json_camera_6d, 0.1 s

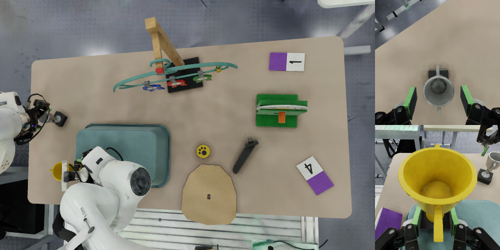R -369 149 832, -76 1 65, 3 -100 5, 47. L -531 -27 886, -11 -11 99, 50 -87 -4, 70. Camera 860, -19 -6 -98
{"right": {"position": [-0.369, 0.149, 0.832], "rotation": [-0.653, -0.060, -0.755, 0.028, -0.998, 0.055], "gripper": 0.047}, "left": {"position": [-0.531, -0.027, 0.886], "rotation": [-0.859, -0.490, -0.151, 0.500, -0.865, -0.037], "gripper": 0.070}}

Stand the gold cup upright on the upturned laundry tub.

{"right": {"position": [-0.369, 0.149, 0.832], "rotation": [-0.653, -0.060, -0.755, 0.028, -0.998, 0.055], "gripper": 0.007}, "left": {"position": [-0.530, -0.027, 0.893], "rotation": [-0.859, -0.488, -0.153, 0.498, -0.866, -0.040], "gripper": 0.071}}
